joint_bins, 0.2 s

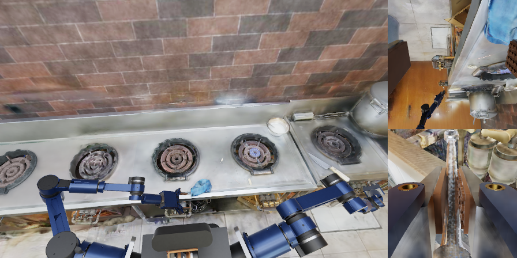R joints -89 25 -31 -86 19 13, 294 -1198 32, 46 -65 -61, 7 71 -70, 8. L joints 6 46 -119 112 -26 -16, 263 -8 133, 12 -72 -69, 99 10 7, 73. Camera -108 -28 1222, 64 -4 -77, -8 -100 -2

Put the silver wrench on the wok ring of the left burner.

126 126 127 114 130 136 0 128 128 128 128 128 128 255
